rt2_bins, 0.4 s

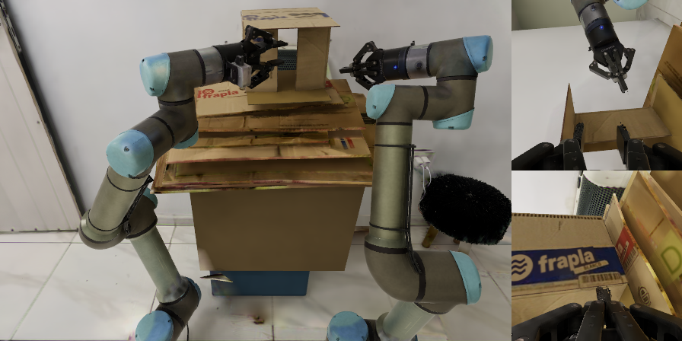R 320 -258 940, 63 71 -31, -20 -24 -95, 1. L 231 -66 1008, 56 -83 0, 7 4 -100, 38. Camera -564 1 1213, 83 -1 -56, -1 -100 1

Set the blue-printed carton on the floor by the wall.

0 134 96 133 136 123 83 255 129 128 155 118 115 122 102
